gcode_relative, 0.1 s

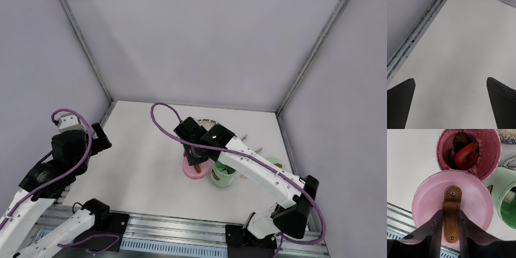R 211 -55 243, 46 21 -86, 45 -89 3, 19. L 226 337 297, 85 41 -32, 45 -89 7, 89. Camera -113 -68 834, 62 4 -78, 9 -100 2

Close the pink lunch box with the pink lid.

T1 G91 G1 X9.2 Y-5.9 Z-3.6 A-0.2 B0.1 C1.4 S0.0
